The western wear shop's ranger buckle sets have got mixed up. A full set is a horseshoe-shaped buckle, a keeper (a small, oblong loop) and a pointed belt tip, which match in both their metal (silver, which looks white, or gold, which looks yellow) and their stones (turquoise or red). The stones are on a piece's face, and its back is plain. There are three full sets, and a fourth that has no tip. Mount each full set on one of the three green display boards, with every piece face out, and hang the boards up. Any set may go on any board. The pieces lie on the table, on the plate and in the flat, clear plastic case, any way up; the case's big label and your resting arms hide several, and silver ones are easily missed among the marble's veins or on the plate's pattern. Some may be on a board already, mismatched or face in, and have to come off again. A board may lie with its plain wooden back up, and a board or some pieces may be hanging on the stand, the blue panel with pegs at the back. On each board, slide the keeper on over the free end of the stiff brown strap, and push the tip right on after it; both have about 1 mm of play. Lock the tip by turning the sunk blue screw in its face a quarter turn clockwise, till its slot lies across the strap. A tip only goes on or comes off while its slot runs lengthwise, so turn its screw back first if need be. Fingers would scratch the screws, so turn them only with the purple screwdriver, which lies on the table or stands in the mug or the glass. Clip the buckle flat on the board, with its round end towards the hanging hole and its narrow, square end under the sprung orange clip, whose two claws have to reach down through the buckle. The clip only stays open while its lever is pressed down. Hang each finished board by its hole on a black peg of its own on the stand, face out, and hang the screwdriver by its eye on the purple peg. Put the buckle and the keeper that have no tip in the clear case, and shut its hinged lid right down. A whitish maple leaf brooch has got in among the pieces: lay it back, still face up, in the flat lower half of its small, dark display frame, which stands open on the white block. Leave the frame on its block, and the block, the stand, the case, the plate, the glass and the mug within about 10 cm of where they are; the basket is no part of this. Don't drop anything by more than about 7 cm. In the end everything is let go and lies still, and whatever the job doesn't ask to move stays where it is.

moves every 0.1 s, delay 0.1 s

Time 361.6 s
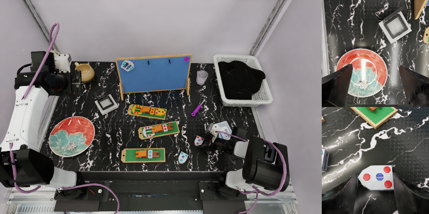C557 R551718341419535546550500587053 L410662373499579562600501501077

R499499502
R499499502
R499499502
R499499502
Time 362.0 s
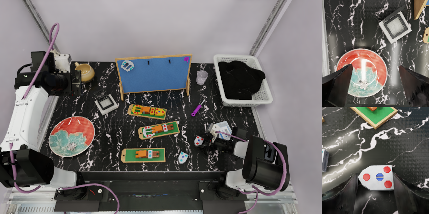C557 R550718341419535546549500587053 L410662373499579562600501501077

hold
hold
hold
hold
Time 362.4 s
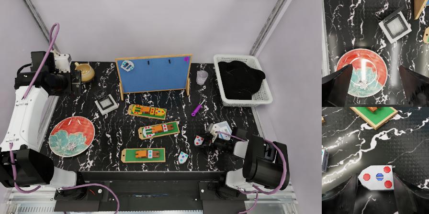C557 R550718341418534546549500587053 L410662373499579562600501501077

R500499501500500500518
R500499501500500500518
R500499501500500500515
R501499502
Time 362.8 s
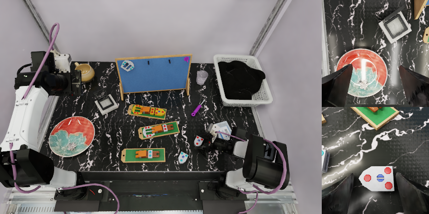C557 R550718341418534545548500587069 L410662373499579562600501501077

R501499502
R502499502
R501499502
R501499502
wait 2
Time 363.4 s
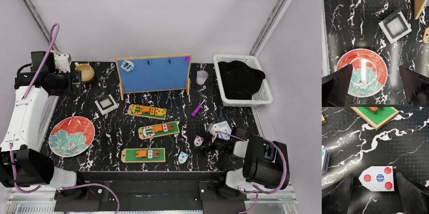C557 R550718341418535545548501587070 L410662373499579562600501501077

hold
hold
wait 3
R500497493496500501500
R498494484491500503500
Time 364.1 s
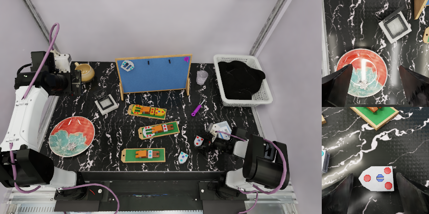C557 R550718341418535545549501587070 L410662373499579562600501501077

R502484479490500504500
R504476477490499504500
R510474480488500500500
R510476480484499497500
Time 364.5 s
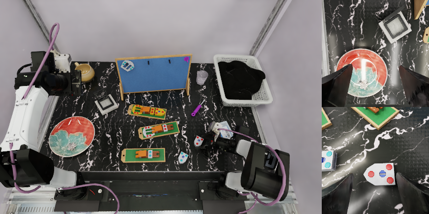C557 R552713339419538544550507586070 L410662373499579562600501501077

R507487479474502493500
R506496479467505490500
R504504478459510487495
R503507477454516486495
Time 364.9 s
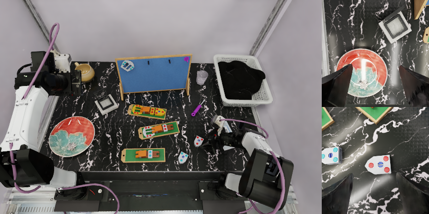C557 R556708337424553538553517583069 L410662373499579562600501501077

R505508479452524483500
R507507480452530481500
R508505485456537478500
R509503489459542475500
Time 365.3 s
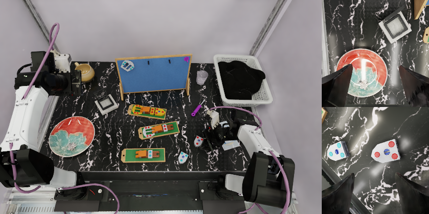C557 R556709334441577523570535562065 L410662373499579562600501501077

R509502494467547473500
R510499499473550471500
R509498506482553471500
R507496512489555470500
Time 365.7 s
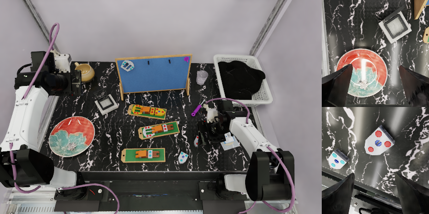C557 R557709334470594516594526521065 L410662373499579562600501501077

R503498517498554474500
R500499519504552477500
R498501515506545484500
R495502514506537490500
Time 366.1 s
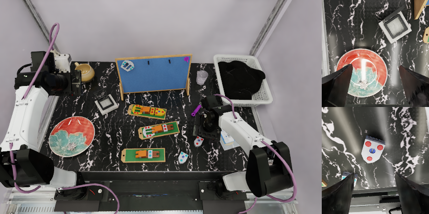C557 R555707338500598519597504477065 L410662373499579562600501501077

R499502509504526494500
R502501507503516496500
R504501504501509497500
R504500503501505497500
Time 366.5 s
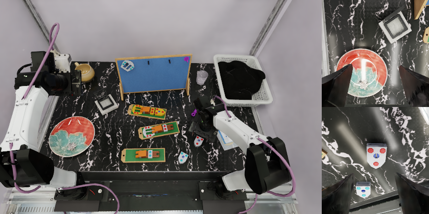C557 R554708341510597522589501454065 L410662373499579562600501501077

R504500502500502497500
R504501502500501497500
R503501501
R502501499
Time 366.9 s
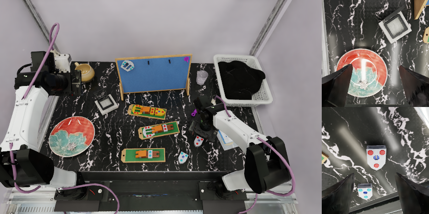C557 R554708341512597522587500451065 L410662373499579562600501501077

hold
hold
hold
hold
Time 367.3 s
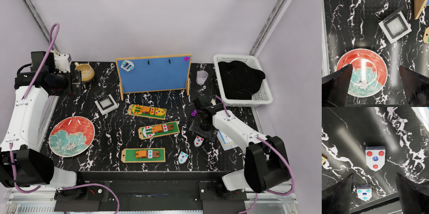C557 R555708341513597522587499451065 L410662373499579562600501501077

R500504502501500501500
R500509506502501501500
R500517506
R500525506
R502530502
R503529501
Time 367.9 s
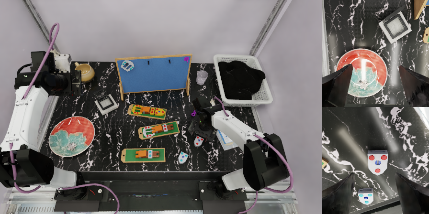C557 R554711343513596523587500451065 L410662373499579562600501501077

R503526501
R502523502501501501500
R503520500
R504517498499501500500
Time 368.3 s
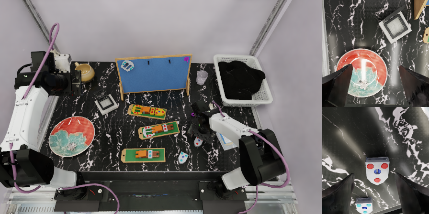C557 R555718342513597522587499451065 L410662373499579562600501501077

R504513497
R504509497
R504508497
R504507497
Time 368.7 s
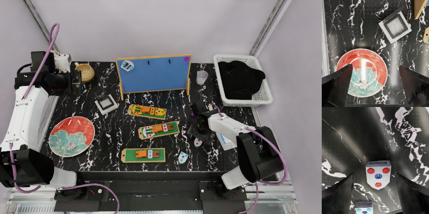C557 R554720343514597522587499451065 L410662373499579562600501501077

R504507496
R504507496
R504506496
R502503499
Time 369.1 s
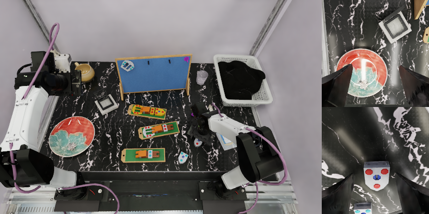C557 R555721342514597521587498451065 L410662373499579562600501501077

R501502500
hold
hold
hold
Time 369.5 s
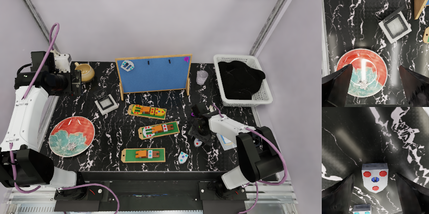C557 R556721342514597522587499450065 L410662373499579562600501501077

hold
R499500499500500500461
R500500499500500500461
R500500499500500500472
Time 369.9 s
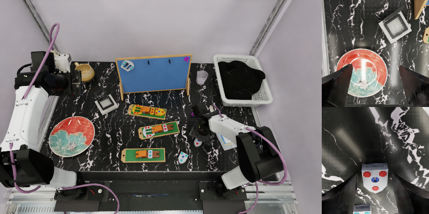C557 R556721342514597522587499450046 L410662373499579562600501501077

R499499500500500500489
R499500500500500500489
R499500500500500500489
R500499500
R500499500
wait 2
R501492496498500500490 L513504509503507498460
R502485492496500499490 L525508518506514495460
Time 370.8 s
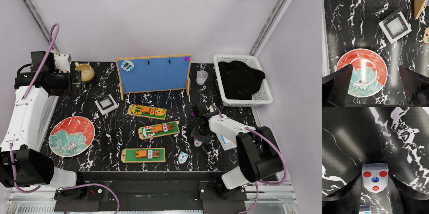C557 R556722342514597522587499450038 L411662373499579562600501501072

R499477493495494500490 L546522526508528492460
R496468497496489501490 L564534532509539490483
R490468506497475503490 L577544528509547489487
R487472509495463504490 L582549524510550489500
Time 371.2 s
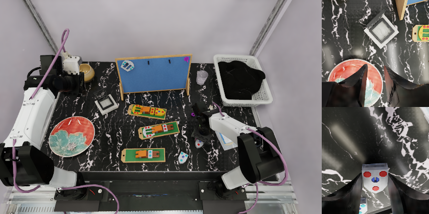C557 R556718340514597517589495454038 L422669378518575563598495479024

R486481508493454503490 L584549513512552488500
R487487507491449502490 L584545505515553487500
R487492507491444502490 L584541493518553484500
R486493508492440503490 L583540483519553482500
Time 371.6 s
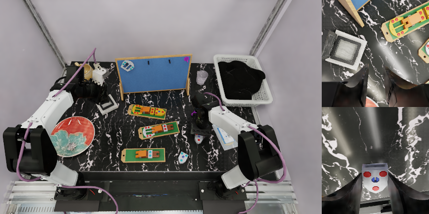C557 R553713344506599516599495490038 L445686380552569550577488437022

R485492513494438504490 L580537469520553479500
R483492515495437505490 L577533460521552477500
R482494518496437506490 L569529448521550476500
R480495519497436507490 L562526440520548475500
